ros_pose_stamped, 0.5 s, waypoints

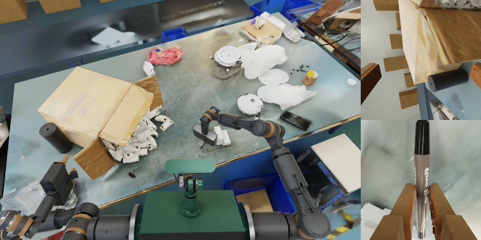R 523 -116 35, 12 -9 -99, 60 80 0, 10. L 250 497 368, 94 0 -35, -35 1 -94, 72. Camera -121 19 1216, 57 1 -82, -1 -100 -2
right_pose: {position: {x: 0.5232, y: -0.1160, z: 0.0353}, orientation: {x: 0.318, y: 0.945, z: -0.025, w: 0.071}}
right_gripper: {position: 0.0101}
left_pose: {position: {x: 0.2502, y: 0.4970, z: 0.3683}, orientation: {x: -0.576, y: 0.585, z: -0.402, w: 0.405}}
left_gripper: {position: 0.0720}

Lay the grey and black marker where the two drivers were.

right_pose: {position: {x: 0.5246, y: -0.1169, z: 0.0291}, orientation: {x: 0.318, y: 0.945, z: -0.023, w: 0.068}}
right_gripper: {position: 0.0040}
left_pose: {position: {x: 0.2501, y: 0.4973, z: 0.3681}, orientation: {x: -0.576, y: 0.586, z: -0.402, w: 0.404}}
